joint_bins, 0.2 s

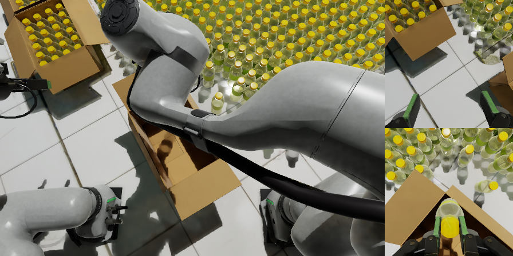R joints 46 1 7 -109 -19 115 80, 410 46 367, 30 -9 -95, -31 -95 -1, 30. L joints 5 -63 7 -161 2 127 10, 349 446 403, 48 1 -88, 1 -100 0, 91. Camera 59 -45 929, 28 4 -96, 1 -100 -4

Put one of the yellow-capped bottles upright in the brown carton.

129 129 128 128 128 129 129 1 128 128 128 128 128 128 128 255
